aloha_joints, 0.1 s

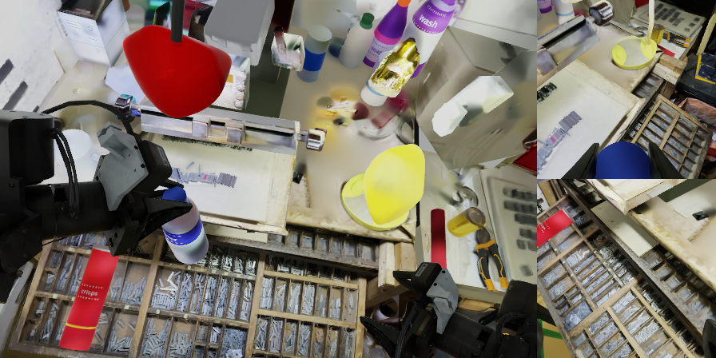R joints -15 85 61 -52 -54 -68, 312 -173 177, 34 75 -57, 88 -46 -8, 98. L joints 13 70 70 -47 51 35, 320 165 302, 58 -67 -46, -73 -68 8, 29. Camera 143 50 732, 50 2 -87, 26 -96 13
[0.220, 1.229, 1.225, -0.821, 0.896, 0.617, 0.30, -0.259, 1.485, 1.066, -0.914, -0.950, -1.190, 1.00]

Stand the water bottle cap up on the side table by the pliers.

[0.117, 1.233, 1.123, -0.703, 0.975, 0.647, 0.00, -0.225, 1.554, 1.038, -0.869, -1.045, -1.328, 1.00]
